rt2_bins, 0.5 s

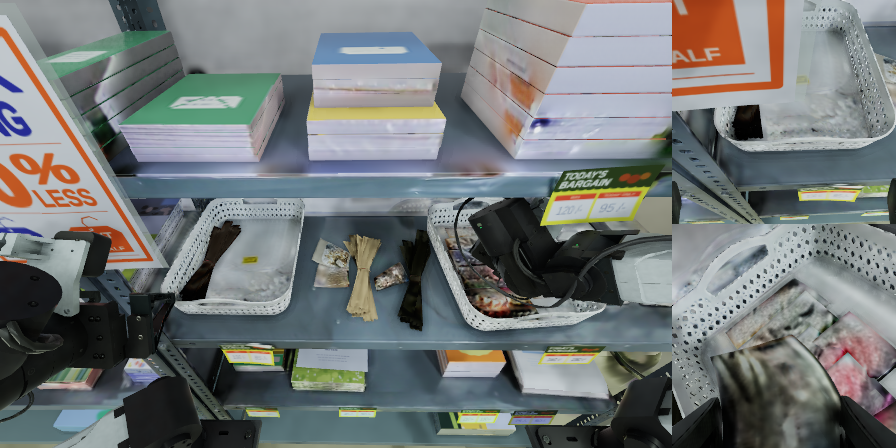R 300 -222 138, 80 -30 -52, -50 -82 -29, 54. L 110 347 235, 83 -3 -55, -3 -100 1, 97. Camera -99 77 550, 75 2 -67, 2 -100 -2

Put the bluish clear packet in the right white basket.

0 140 112 84 134 144 125 132 128 128 128 128 128 128 1
